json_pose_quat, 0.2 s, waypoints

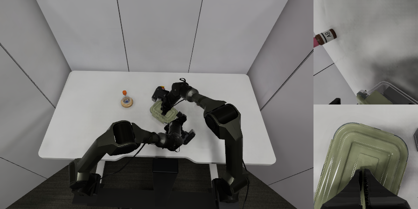R 376 -22 74, 12 32 -94, 95 -31 1, 0. L 323 -93 55, 83 -10 -56, -40 59 -70, 71. Camera -162 -14 910, 56 3 -83, 5 -100 0
{"right": {"position": [0.376, -0.022, 0.074], "rotation": [0.097, -0.798, -0.577, -0.143], "gripper": 0.000}, "left": {"position": [0.323, -0.093, 0.055], "rotation": [0.399, -0.376, 0.798, -0.252], "gripper": 0.071}}

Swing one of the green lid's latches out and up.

{"right": {"position": [0.372, -0.027, 0.066], "rotation": [0.096, -0.800, -0.578, -0.131]}, "left": {"position": [0.322, -0.097, 0.056], "rotation": [0.403, -0.377, 0.795, -0.253], "gripper": 0.070}}
